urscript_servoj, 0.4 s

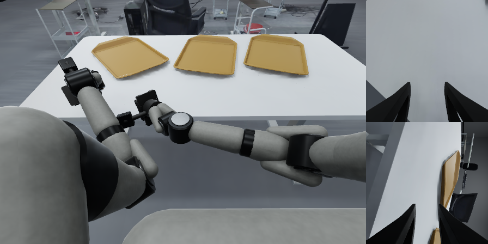R joints -33 4 -68 -90 -55 33 -21, 555 216 71, 72 57 -41, 33 24 91, 25. L joints -14 -11 34 -106 -14 64 3, 605 439 78, 62 48 -62, 61 -79 0, 39. Torso joints 480. Base. Camera 65 61 490, 69 1 -72, 0 -100 -1
servoj([-0.5731, 0.0743, -1.1892, -1.5691, -0.9516, 0.5723, -0.3611]) # right
rq_move(183) # right
servoj([-0.2465, -0.1923, 0.5966, -1.8576, -0.2396, 1.1186, 0.0465]) # left
rq_move(145) # left
set_torso([0.480])
set_base([0.000, 0.000, 0.0000])

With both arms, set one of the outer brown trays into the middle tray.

rq_move(181) # right
rq_move(142) # left
set_base([0.020, -0.001, 0.0000])
